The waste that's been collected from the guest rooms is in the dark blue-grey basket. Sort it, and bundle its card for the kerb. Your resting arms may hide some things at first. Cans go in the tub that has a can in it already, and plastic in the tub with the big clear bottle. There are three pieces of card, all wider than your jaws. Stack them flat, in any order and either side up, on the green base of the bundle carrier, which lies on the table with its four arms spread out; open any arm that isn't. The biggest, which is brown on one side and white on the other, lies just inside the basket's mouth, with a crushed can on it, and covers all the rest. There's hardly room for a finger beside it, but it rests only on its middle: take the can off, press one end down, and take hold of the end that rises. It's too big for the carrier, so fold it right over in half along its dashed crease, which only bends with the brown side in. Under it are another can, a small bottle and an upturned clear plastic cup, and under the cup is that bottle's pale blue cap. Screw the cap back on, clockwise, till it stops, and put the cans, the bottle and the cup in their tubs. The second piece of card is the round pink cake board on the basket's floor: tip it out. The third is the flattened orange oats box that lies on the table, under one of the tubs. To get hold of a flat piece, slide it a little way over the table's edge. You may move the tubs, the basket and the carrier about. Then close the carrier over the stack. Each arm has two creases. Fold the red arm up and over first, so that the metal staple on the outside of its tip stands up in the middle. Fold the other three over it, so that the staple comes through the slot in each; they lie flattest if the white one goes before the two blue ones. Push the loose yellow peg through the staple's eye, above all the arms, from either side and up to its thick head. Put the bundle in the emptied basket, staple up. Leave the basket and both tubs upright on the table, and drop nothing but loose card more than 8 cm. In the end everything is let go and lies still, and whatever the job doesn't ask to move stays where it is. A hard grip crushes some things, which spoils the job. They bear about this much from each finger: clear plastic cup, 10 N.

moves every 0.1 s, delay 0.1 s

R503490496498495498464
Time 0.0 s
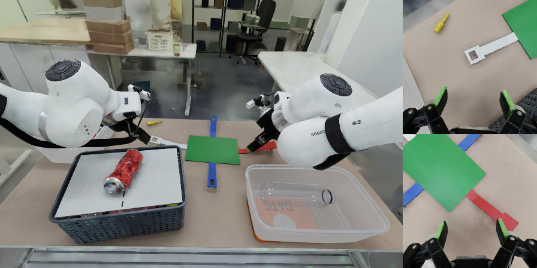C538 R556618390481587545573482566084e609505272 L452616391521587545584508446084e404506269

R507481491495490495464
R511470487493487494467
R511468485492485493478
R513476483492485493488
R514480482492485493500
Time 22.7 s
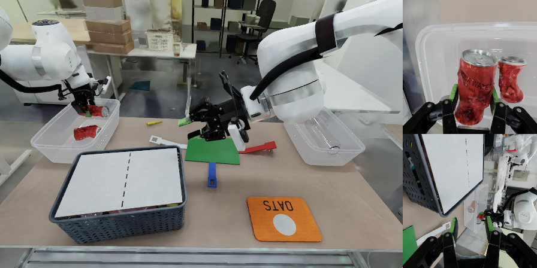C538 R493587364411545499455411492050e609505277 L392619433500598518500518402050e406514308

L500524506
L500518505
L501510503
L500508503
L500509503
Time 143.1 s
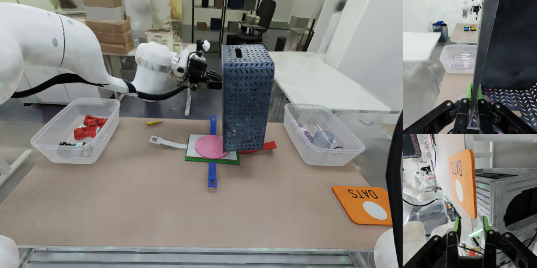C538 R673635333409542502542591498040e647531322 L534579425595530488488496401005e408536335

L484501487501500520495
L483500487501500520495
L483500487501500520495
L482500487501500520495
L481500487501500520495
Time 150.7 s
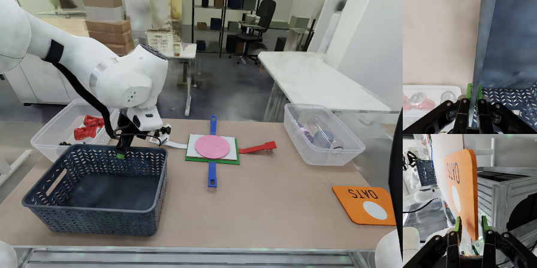C538 R662641335409542499542591500032e642529323 L442617368462592492501492400005e418507274

R500500499500500500474
R501501499500500499480
R501502500500499499481
R501502500500499499481
R501502499
R501502499
R501502499
R501487499 L500501500501500500540
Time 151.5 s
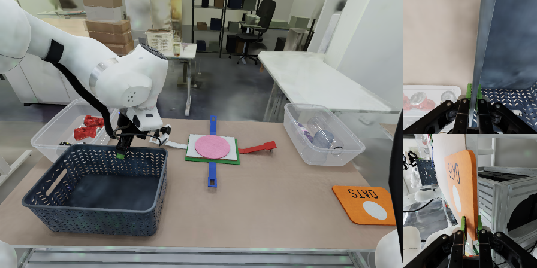C538 R662640335409542499542591500019e642528322 L442617368462592492501492400005e418507274

R502472499 L500501500501500500540
R501474499 L500501499500500500540
R501476499500501500484 L500498499500500500540
R500476498499500500488 L500497500500500500540
R501464499500500500488 L500499499500500500535
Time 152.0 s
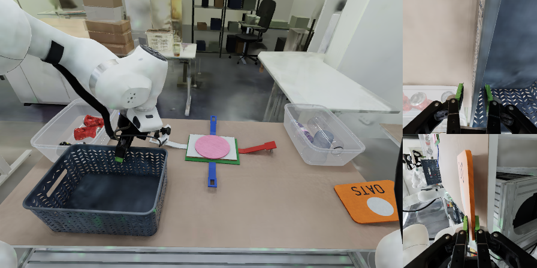C538 R662629335409542499542591500011e639523316 L442618369462592493501493400039e418507274

R502472500500500500491 L500499499500500500526
R498476500500500501493 L500499499500500500517
R492473502499499501494 L500499499500500500508
R492461504500500500494
R495470501
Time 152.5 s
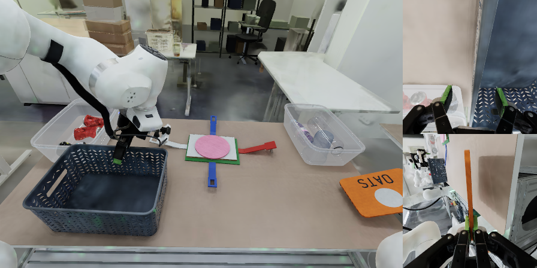C538 R662614336410543498543590500006e635516307 L442617368461592493501493400070e418507273

R486475503 L500487501
R474474510 L500474502
R469472514 L501463505499498499500
R475480510 L502464506499496498500
R482494504 L501474507499497498500
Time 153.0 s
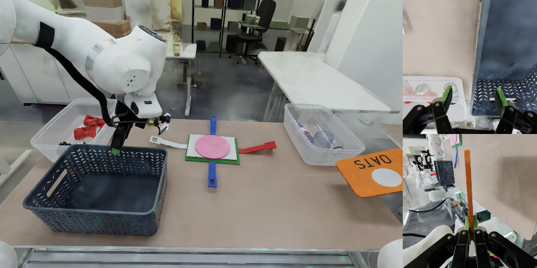C538 R653600340410543499543590501006e629509292 L443606370463592492503493400070e418507271

R477494509500501501494 L502486509498492496500
R472489513 L504494512497486493500
R467488513 L505499517497485491500
R468490512 L505501517497485492500
R469491513 L506503513497485493500
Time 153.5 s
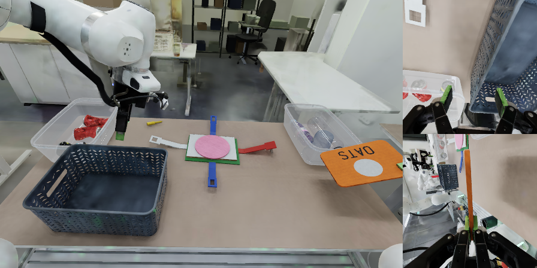C538 R639596346410543500543590500006e626506279 L444601376476596483522488403070e416507278

R469490513 L506503514497485493500
R469490513500501501494 L505504516497485493500
R468491513 L505504515497486493500
R468493514 L506503515498486492500
R468493514500501501494 L505503515498485492500
